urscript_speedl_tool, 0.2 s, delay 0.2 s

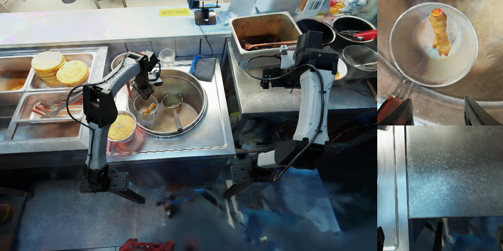R 326 581 480, -4 89 45, 100 4 3, 98. L -233 793 583, -16 99 5, 63 15 -76, 45. Camera 968, -1 89 46, 100 1 0

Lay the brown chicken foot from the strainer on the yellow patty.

speedl(in_tool([0.000, 0.000, 0.000, 0.00, 0.00, 0.00]), a=5) # right
rq_move(0) # right
speedl(in_tool([0.013, -0.012, 0.035, -0.05, -0.01, -0.05]), a=5) # left
rq_move(138) # left
